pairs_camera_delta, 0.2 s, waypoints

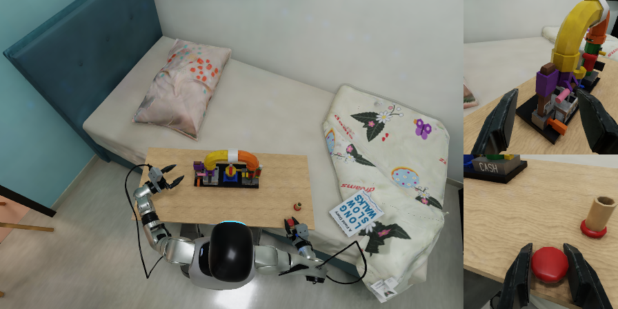R 259 295 1120, -28 -71 65, 96 -24 15, 32. L -227 72 1055, 78 -54 32, 62 69 -37, 61. Camera 1226, 2 -48 -87

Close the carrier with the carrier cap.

R: position x=-1 y=+5 z=+0 rotation rx=-1.5 ry=-0.3 rz=-1.1 grip=-32 | L: position x=+0 y=+0 z=+0 rotation rx=+0.0 ry=+0.0 rz=+0.0 grip=-1
